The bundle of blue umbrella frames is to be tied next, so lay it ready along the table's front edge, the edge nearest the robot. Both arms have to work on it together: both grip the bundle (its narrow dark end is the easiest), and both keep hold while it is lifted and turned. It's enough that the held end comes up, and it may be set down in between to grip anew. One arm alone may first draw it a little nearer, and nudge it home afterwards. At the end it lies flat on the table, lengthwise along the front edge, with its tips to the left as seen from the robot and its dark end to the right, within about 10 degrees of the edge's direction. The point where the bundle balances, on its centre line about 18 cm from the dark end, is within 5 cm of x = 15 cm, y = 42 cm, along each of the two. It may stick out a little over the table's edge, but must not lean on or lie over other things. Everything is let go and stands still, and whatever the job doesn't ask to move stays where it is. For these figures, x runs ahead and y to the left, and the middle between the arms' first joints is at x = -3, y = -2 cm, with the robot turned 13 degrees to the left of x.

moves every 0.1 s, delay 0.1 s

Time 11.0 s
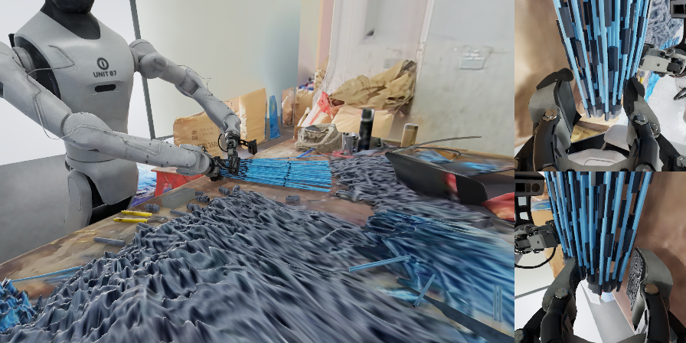C523 R460610523540548578488587453048e366549453 L465609547504547412496412453046e407523610

hold
hold
R499498502 L499499501
R498497503 L498499501
R493495505 L493498503
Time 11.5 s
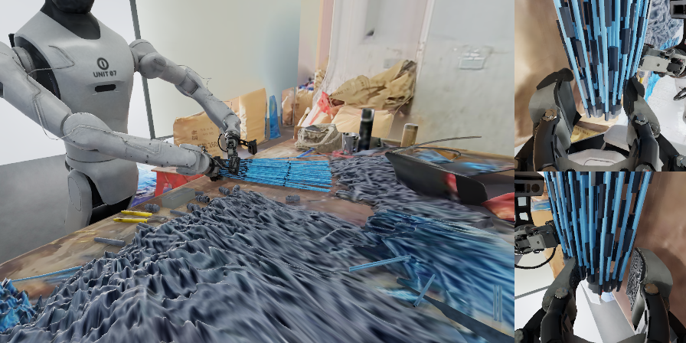C523 R460610523540548578487587452048e365551452 L465609547505547412496412453046e407523611

R489494508 L489498505
R483494512 L483498509
R480494515 L480498511
R475494517 L476499513500502500490e483495507
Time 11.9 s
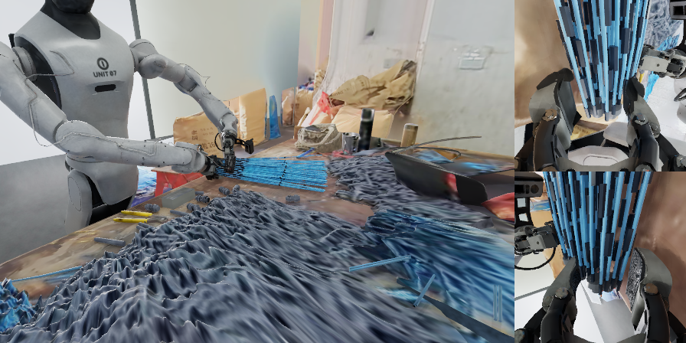C523 R454609526540549577486587452047e359556449 L459608550505547412496412453046e404520613

R473495518 L474499514e480497507
R472495519 L474499514
R472495519e482512494 L473500514
R471495520501498499490e482511495 L473500514
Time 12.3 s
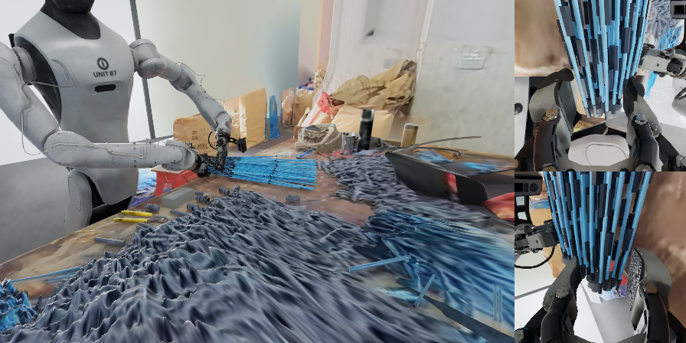C523 R444609531541549577486587452046e351562447 L450608555504547412496412453045e398518615

R470495520501497499490 L472499515500501500490e474500504
R470494520 L472499515e470503503
R472494519 L475499513
R482494514 L485499508
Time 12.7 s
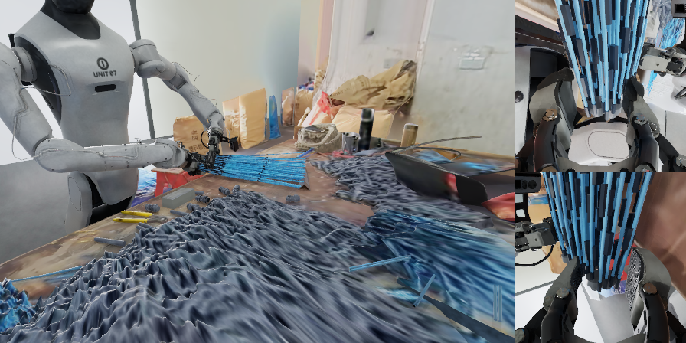C523 R432609537540550577487586451045e344566445 L438608561503547412495412453045e388517617

R485495513 L487499506500501500490
R484495513 L486499506e481506499
R483496514 L485500507e477509498
R489495510 L491499503
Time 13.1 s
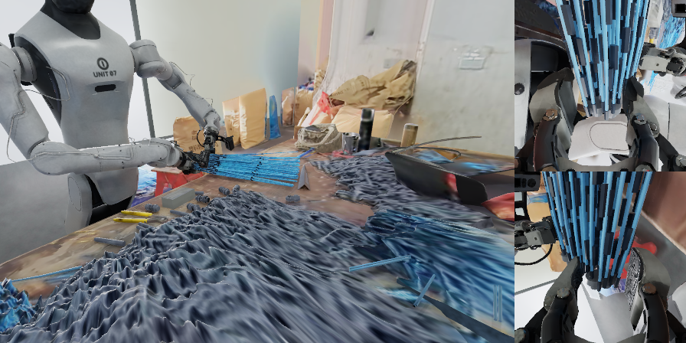C523 R427610540540549577487586451044e340568445 L433609565502548412495412452044e383517617

R491495509 L493499502
R490496509 L492500502
R490497510 L492500502e487509496
R491497510 L493500502499501500490e485511495
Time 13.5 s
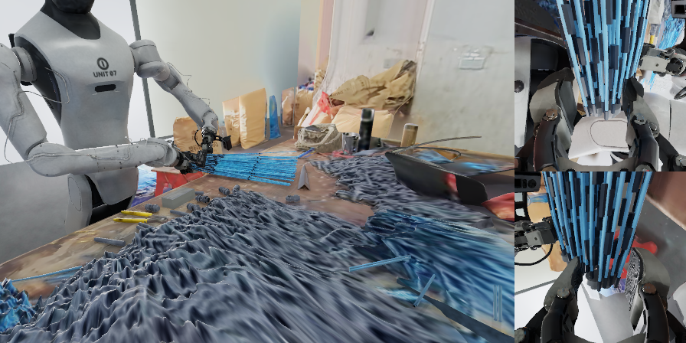C523 R424610542540549577487587451044e338569445 L431609566502548412495412452044e379518617

R492496508 L495499501
R492497508 L494500500
R491498508 L493500501
R493497508 L495500501e492505497
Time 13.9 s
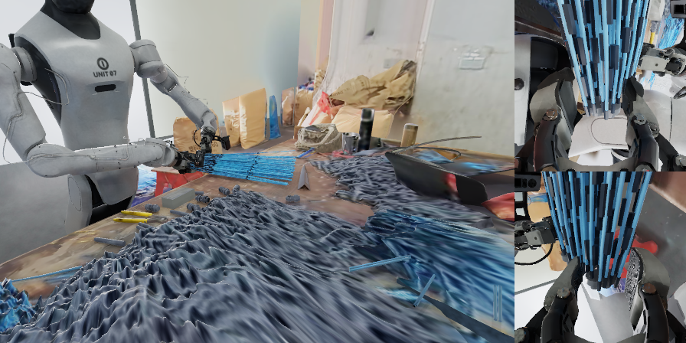C523 R423610543540549577487587452044e336570446 L429609567502547412495412453044e375521616

R494497507 L496500500e493505497
R496497506 L498500498
R496497505 L498500498
R496497505 L498500498
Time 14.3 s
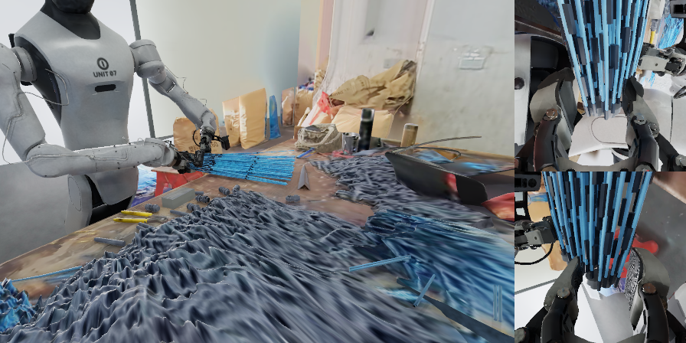C523 R422610543540549577488587452044e336570446 L428609567502547412495412453044e374522615

R496497505 L498500498
R496497506 L498500498
R497497505 L498500498
R497497505501498500540 L498500498500501500540
R497497505501498500540 L498500498500501500540
R498498504501499500540 L498500499500501500540
R501501499500501500534 L498501501501500501525
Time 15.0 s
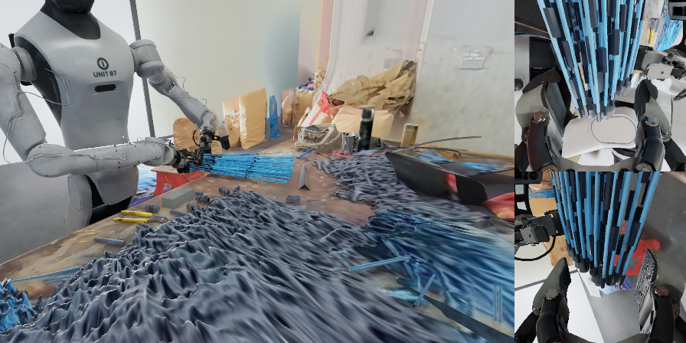C523 R421609545539548579489587452082e336570446 L428608566502546411493412454082e374522615

R501501498500501500520 L498501502501500501511
R500501498500500500510 L499501502
hold
hold
